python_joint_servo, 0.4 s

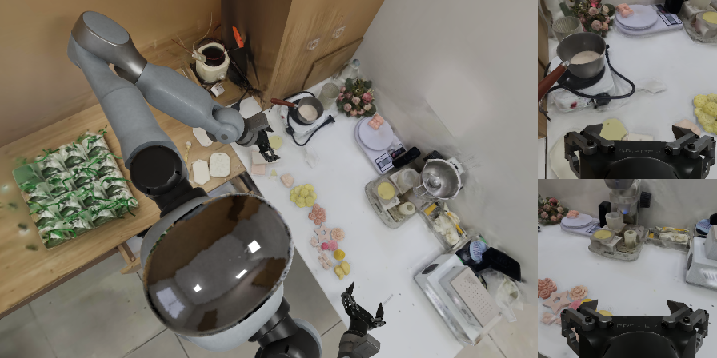R joints -121 73 71 134 20 -31 -37, 301 -348 154, 79 20 -58, 26 -97 1, 102. L joints 155 5 -79 -133 -90 19 -30, 386 213 112, 56 -27 -78, -41 -91 2, 102. Camera -5 -4 1174, 26 12 -96, 78 -61 14
right.servo_j([-2.107, 1.272, 1.246, 2.343, 0.346, -0.545, -0.645])
right.gripper.move(0.102)
left.servo_j([2.701, 0.084, -1.383, -2.315, -1.569, 0.325, -0.515])
left.gripper.move(0.102)

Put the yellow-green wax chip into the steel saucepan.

left.servo_j([2.777, 0.375, -1.370, -2.296, -1.793, 0.280, -0.736])
